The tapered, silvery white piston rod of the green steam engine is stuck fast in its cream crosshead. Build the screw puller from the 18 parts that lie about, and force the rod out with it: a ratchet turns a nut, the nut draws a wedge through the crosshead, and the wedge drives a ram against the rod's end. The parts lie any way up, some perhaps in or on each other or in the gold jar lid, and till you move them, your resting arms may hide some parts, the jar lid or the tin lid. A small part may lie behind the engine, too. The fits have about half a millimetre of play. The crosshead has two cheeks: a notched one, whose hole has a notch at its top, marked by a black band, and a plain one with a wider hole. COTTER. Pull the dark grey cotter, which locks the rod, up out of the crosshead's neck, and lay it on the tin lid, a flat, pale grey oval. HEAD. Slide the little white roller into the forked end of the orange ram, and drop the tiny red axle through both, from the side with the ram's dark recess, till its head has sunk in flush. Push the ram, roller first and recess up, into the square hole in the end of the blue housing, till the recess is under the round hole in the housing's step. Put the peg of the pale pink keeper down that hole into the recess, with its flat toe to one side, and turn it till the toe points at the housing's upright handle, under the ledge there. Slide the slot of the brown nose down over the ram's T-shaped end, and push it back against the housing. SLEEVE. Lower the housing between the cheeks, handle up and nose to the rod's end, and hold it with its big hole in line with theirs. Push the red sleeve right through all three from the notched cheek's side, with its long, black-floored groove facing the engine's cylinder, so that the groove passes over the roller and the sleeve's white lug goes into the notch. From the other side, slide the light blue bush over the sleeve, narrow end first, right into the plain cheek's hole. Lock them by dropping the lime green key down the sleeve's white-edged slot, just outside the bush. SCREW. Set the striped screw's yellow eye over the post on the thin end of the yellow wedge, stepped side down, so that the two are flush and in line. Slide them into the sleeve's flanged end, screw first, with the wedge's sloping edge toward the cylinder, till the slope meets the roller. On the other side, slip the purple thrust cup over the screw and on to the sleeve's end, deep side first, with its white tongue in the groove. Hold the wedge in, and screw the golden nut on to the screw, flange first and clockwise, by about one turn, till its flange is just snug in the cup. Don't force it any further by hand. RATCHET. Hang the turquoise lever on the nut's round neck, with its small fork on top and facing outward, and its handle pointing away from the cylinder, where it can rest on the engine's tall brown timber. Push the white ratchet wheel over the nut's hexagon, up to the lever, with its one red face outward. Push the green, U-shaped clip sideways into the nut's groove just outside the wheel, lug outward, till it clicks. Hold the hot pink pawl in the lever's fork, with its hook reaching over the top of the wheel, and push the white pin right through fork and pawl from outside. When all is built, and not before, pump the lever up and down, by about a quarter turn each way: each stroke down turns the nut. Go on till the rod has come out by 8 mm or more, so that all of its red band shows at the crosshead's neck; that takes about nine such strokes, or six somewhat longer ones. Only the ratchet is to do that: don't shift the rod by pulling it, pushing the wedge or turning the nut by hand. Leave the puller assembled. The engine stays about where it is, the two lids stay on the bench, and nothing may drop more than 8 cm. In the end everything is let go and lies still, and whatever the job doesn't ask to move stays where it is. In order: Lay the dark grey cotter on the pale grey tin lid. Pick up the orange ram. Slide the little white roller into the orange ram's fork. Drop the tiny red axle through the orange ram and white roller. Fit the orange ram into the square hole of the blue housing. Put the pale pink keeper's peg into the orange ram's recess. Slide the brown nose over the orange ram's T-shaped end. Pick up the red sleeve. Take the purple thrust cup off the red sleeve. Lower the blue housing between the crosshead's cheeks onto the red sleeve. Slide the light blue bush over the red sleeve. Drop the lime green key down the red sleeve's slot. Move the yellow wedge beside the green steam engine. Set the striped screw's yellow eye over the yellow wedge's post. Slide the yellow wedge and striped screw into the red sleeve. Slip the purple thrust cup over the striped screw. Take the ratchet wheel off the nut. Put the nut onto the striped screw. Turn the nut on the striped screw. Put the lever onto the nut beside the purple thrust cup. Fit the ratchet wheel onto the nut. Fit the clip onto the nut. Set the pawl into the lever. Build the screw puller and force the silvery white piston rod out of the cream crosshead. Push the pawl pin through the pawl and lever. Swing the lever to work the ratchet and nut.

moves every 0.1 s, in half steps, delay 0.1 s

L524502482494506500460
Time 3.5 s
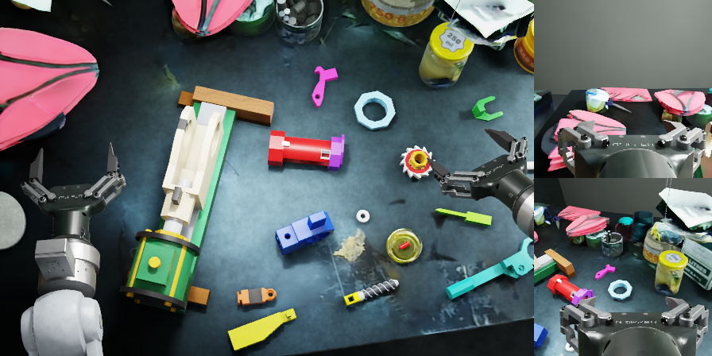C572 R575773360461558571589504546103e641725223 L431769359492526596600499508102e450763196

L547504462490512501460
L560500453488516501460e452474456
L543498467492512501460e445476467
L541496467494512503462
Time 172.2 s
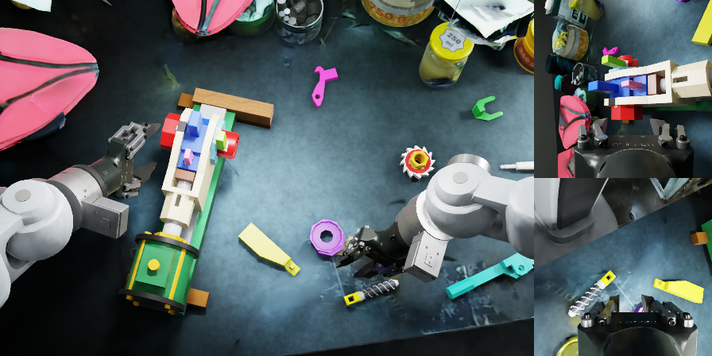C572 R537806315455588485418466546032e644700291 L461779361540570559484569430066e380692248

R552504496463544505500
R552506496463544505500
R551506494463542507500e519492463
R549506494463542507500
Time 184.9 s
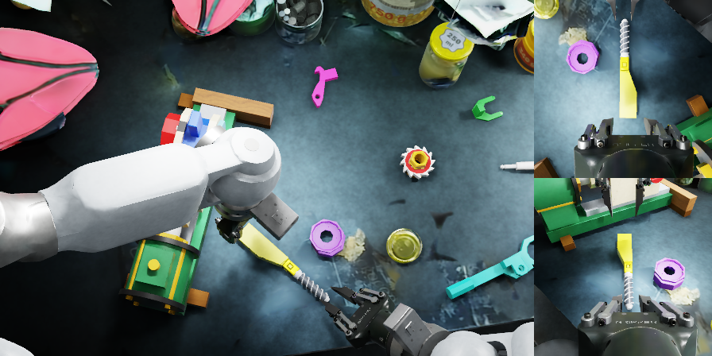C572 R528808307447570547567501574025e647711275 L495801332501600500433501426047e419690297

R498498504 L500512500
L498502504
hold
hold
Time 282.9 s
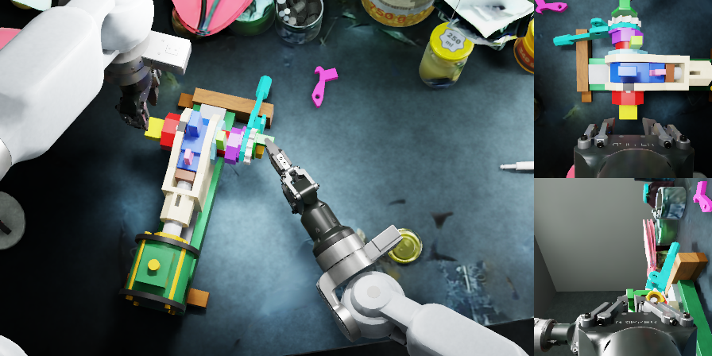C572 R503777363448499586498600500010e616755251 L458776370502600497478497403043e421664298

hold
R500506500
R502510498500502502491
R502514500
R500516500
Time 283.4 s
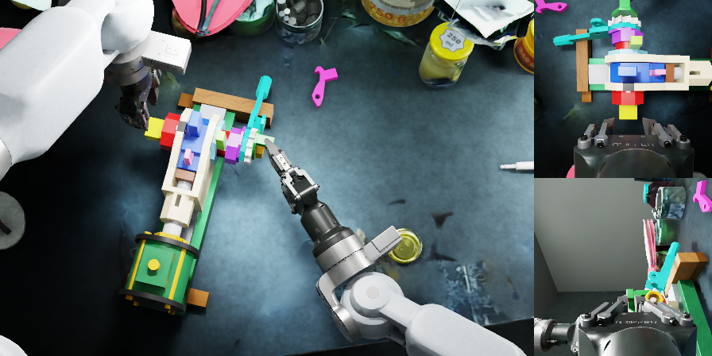C572 R503778362449498586497600501010e616756251 L458776370502600497478497403043e421664298

R500518500
R500520500
R500522500
R500522500
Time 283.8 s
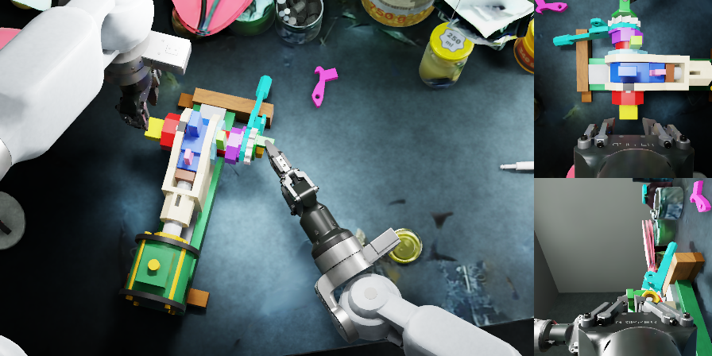C572 R503780363449497586497600501010e615756250 L458776370502600497478497403043e421664298

R500514500
R500508500
R500508500
R500508500
R500508500
R500506500
R500506500
R500506500
R500506500
R500506500
R500506500
R500506500
R500506500
R500506500498500500514
R500506500498500500509
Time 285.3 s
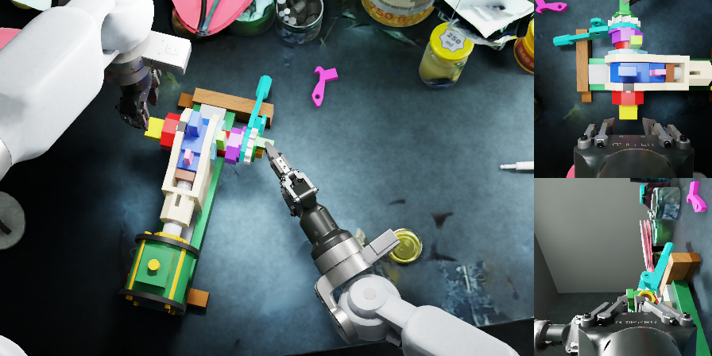C572 R504781363449497586496600501011e614756250 L458776370502600497478497403043e421664298

R500506498500500498507
hold
hold
hold
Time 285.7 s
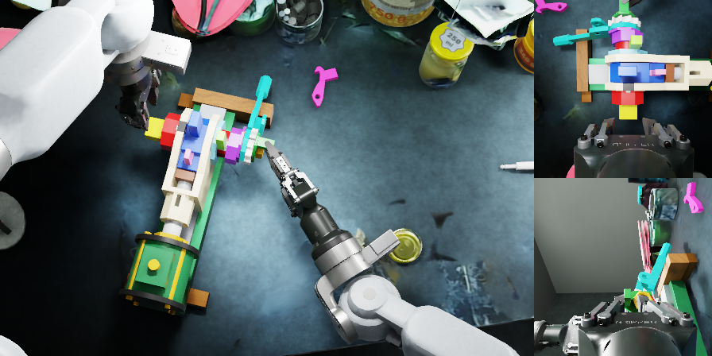C572 R504782363449498586497600500019e615756249 L458776370502600497478497403043e421664298

R507498483
R517498469
R514500473
R514498479
R514496479
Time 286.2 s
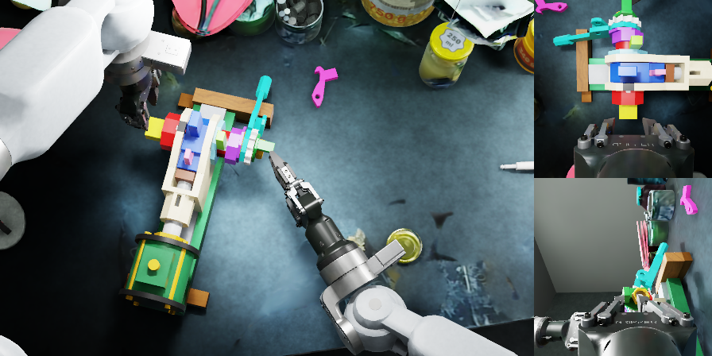C572 R506783358449498586497600500019e617755247 L458776370502600497478497403043e421664298

R516496479
R511496485
R511496487
R511494489
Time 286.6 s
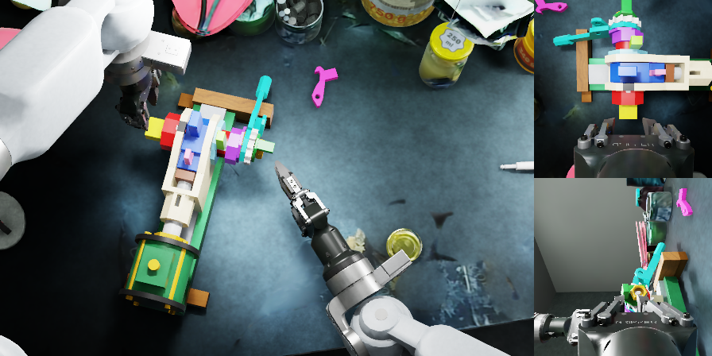C572 R508783354449499586497600500019e619753245 L458776370502600497478497403043e421664298

R511494489
R511494489
R509494493e501498482
R506494499e499500486
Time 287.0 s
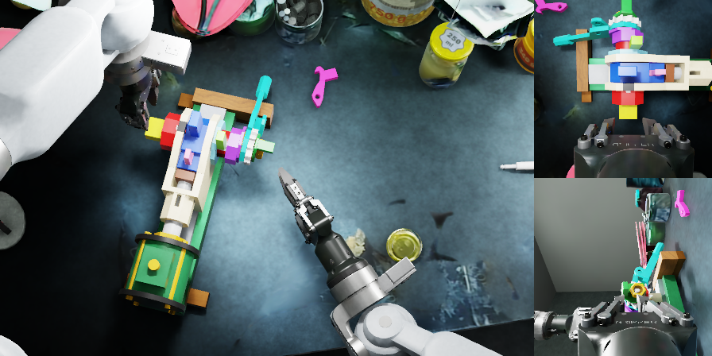C572 R509783352449499586498600500019e620752243 L458776370502600497478497403043e421664298

R504494502
R504494502
R502494502
R502494502
R502496502
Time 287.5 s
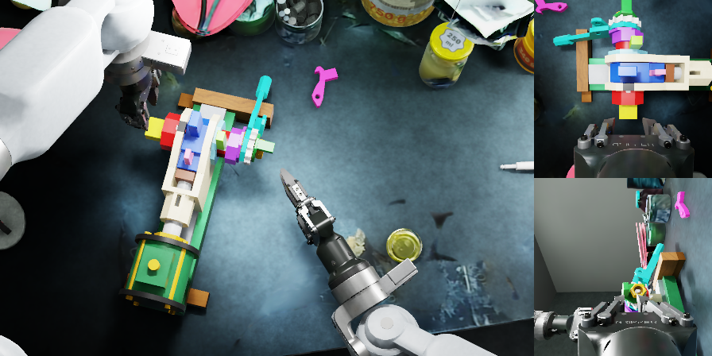C572 R510783352449498586498600500019e620752242 L458776370502600497478497403043e421664298

hold
hold
hold
R507510517496498478516
R513522533492496453516
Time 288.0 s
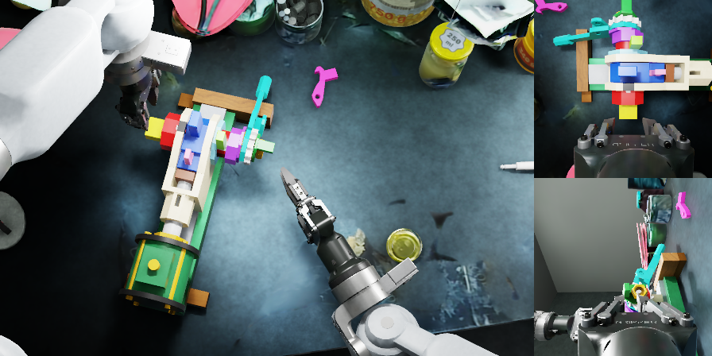C572 R510784352449501586501600499021e621752243 L458776370502600497478497403043e421664298

R518516548493496445511
R514516547492496447500e519482556
R514518549492496447500e507490555
R518520554492496447500
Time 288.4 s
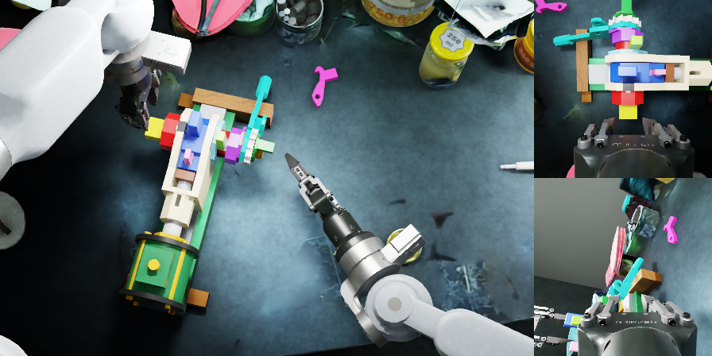C572 R514791360452527584539592493034e626747254 L458776370502600497478497403043e421664298

R519518556492496447500
R518522554490496447500
R515522555492494447500
R515522557493494445500
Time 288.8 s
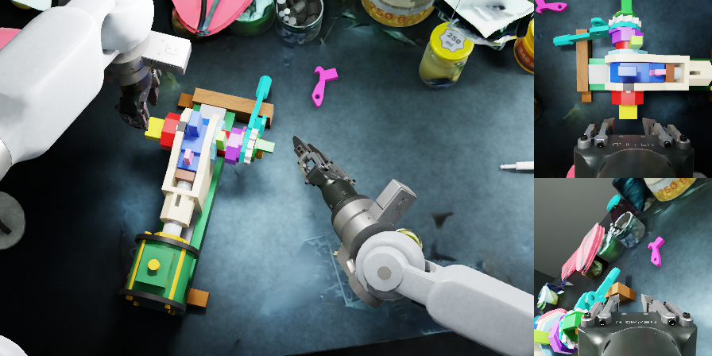C572 R519797370466550579572568488034e624746268 L458776370502600497478497403043e421664298

R517526556491496445500
R515524555492496447500
R515526555493496445500
R518528552491496445500e424510566
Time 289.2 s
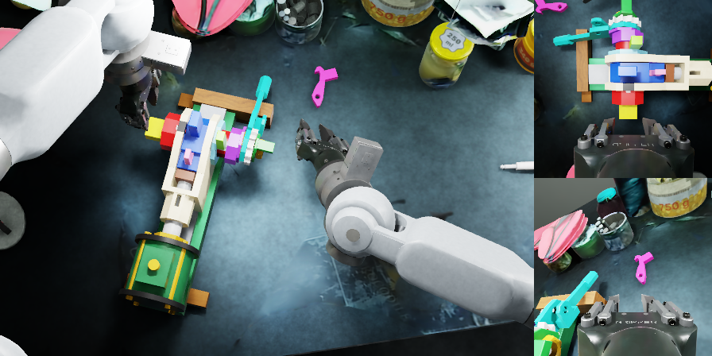C572 R524803381487566574593533487034e615747283 L458776370502600497478497403043e421664298

R510518543492498453500e429508552
R509516533493498459500
R502508518498498478500
R501502508
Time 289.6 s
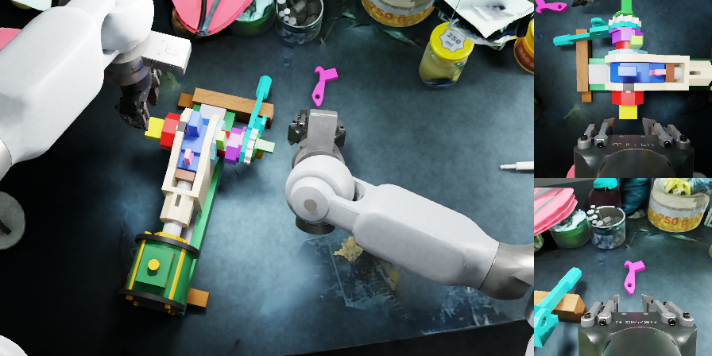C572 R526807388507571571599501489034e602748294 L458776370502600497478497403043e421664298

hold
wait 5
R502518520
R505538539
R509540537
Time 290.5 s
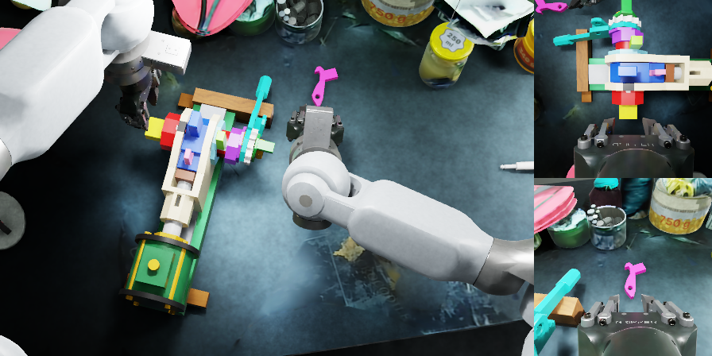C572 R527811392507570571599501489034e601748295 L458776370502600497478497403043e421664298

R508532529
R502522522
R502518518
R499510510
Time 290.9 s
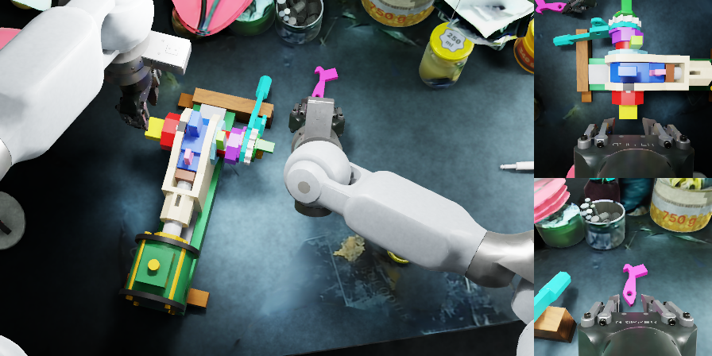C572 R528815396508570571599500488034e599748296 L458776370502600497478497403043e421664298

R500504502
R496500500500500500467
R498500500500500500467
R498500500500500500478
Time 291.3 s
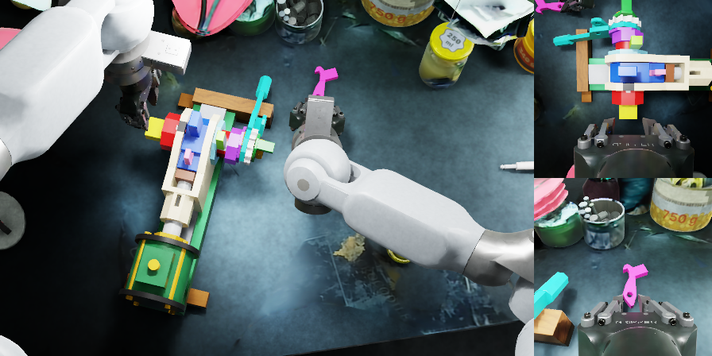C572 R528816397508570571599500488020e598748297 L458776370502600497478497403043e421664298

R498500500500500502481
R498500500500500502481
R500500500500500500481
R500472500
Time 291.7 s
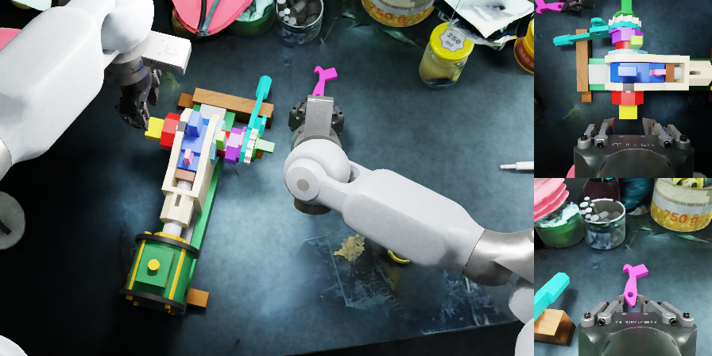C572 R528816397508570571599501488020e598748297 L458776370502600497478497403043e421664298

R500444500
R498424504
R498424504
R498454504e500502498
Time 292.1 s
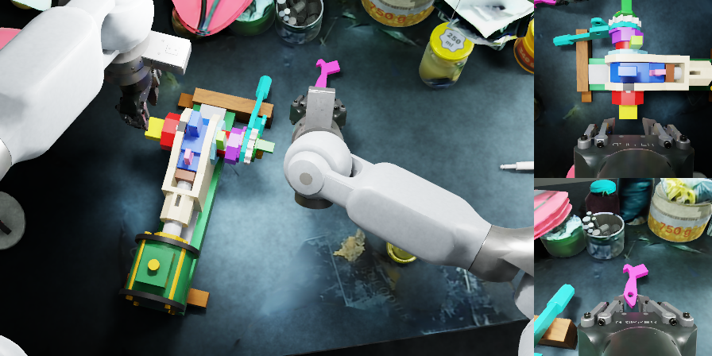C572 R528805397509571570599500488020e600746298 L458776370502600497478497403043e421664298

R498482504e497506494
R498502498
R498502498
hold
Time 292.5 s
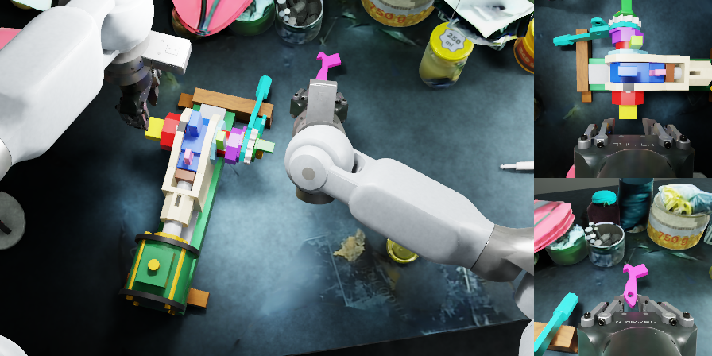C572 R528803397508570571599500488020e601746297 L458776370502600497478497403043e421664298

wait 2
R496452474503484512490
R494404449508466523490
R502394428514458527490
R497412411513454531490
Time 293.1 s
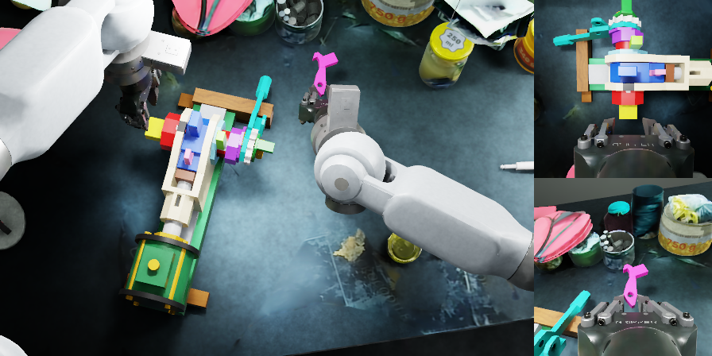C572 R527791391489567573599511504020e614741292 L458776370502600497478497403043e421664298

R499442398511454531490
R504456398512454529490
R505482396510454527490
R508494398512456527490e574410434
